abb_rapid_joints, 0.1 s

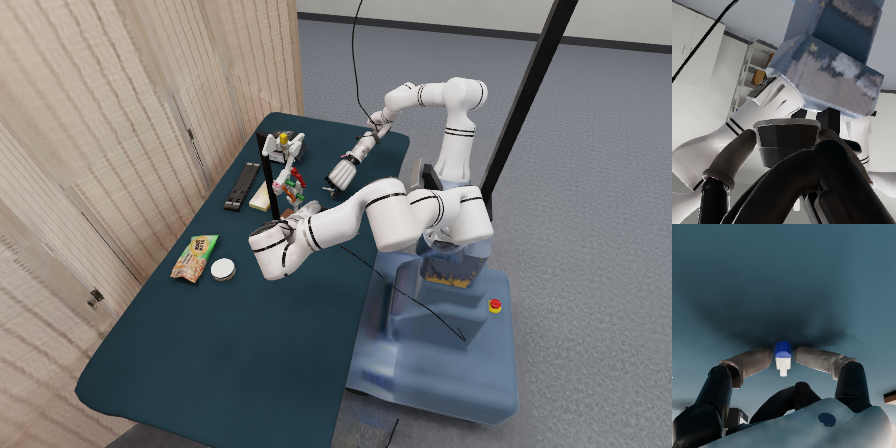R joints 46 -95 -27 -34 72 -77 165, 396 -240 7, 50 -5 -86, 7 100 -1, 19, tips 14 95 117, 4 117 149, -8 77 94, -25 82 78, -43 76 77. L joints -66 -39 3 -61 -23 -89 72, 262 221 345, -88 -33 -34, 43 -86 -29, 49, tips 22 91 124, 44 132 144, 34 76 79, 51 74 70, 61 81 51. Camera 133 785 1053, 15 -63 -76, -97 -24 0
T_ROB_R: MoveAbsJ [46.0,-94.5,-26.8,-33.9,72.4,-76.9,164.6], vmax, fine, tool0;
T_ROB_R: g_MoveTo 19.3;
T_ROB_R: Set_thumb [13.8,95.4,116.9];
T_ROB_R: Set_index [4.5,116.8,149.0];
T_ROB_R: Set_middle [-8.0,77.4,93.8];
T_ROB_R: Set_ring [-24.7,81.6,77.5];
T_ROB_R: Set_little [-43.2,75.6,77.1];
T_ROB_L: MoveAbsJ [-66.0,-38.9,3.0,-61.1,-23.2,-89.0,72.0], vmax, fine, tool0;
T_ROB_L: g_MoveTo 48.7;
T_ROB_L: Set_thumb [21.9,90.6,123.9];
T_ROB_L: Set_index [44.4,131.7,144.3];
T_ROB_L: Set_middle [34.2,75.6,78.7];
T_ROB_L: Set_ring [51.0,74.4,69.8];
T_ROB_L: Set_little [60.8,80.5,51.3];

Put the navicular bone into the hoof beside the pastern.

T_ROB_R: MoveAbsJ [45.9,-94.8,-26.9,-33.3,72.4,-77.0,164.8], vmax, fine, tool0;
T_ROB_R: g_MoveTo 0.0;
T_ROB_R: Set_thumb [14.1,96.5,113.6];
T_ROB_R: Set_index [4.5,113.2,147.7];
T_ROB_R: Set_little [-43.2,75.6,77.0];
T_ROB_L: g_MoveTo 0.0;
T_ROB_L: Set_thumb [22.1,90.3,124.3];
T_ROB_L: Set_index [44.4,131.2,144.2];
T_ROB_L: Set_middle [34.2,75.6,78.6];
